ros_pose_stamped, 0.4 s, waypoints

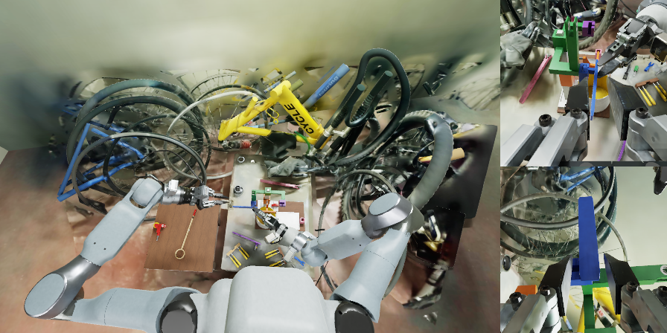R 368 39 211, 58 82 1, -1 -1 100, 30. L 374 151 310, 11 -88 -47, -99 -12 1, 17. Camera 79 34 1187, 46 3 -89, 5 -100 -1
right_pose: {position: {x: 0.3678, y: 0.0390, z: 0.2113}, orientation: {x: 0.210, y: 0.670, z: 0.677, w: 0.219}}
right_gripper: {position: 0.0298}
left_pose: {position: {x: 0.3739, y: 0.1509, z: 0.3099}, orientation: {x: 0.643, y: -0.567, z: 0.384, w: 0.343}}
left_gripper: {position: 0.0168}

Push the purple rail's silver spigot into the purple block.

right_pose: {position: {x: 0.3462, y: 0.0178, z: 0.2041}, orientation: {x: 0.183, y: 0.678, z: 0.678, w: 0.217}}
right_gripper: {position: 0.0314}
left_pose: {position: {x: 0.3702, y: 0.0862, z: 0.3153}, orientation: {x: 0.638, y: -0.601, z: 0.357, w: 0.324}}
left_gripper: {position: 0.0169}
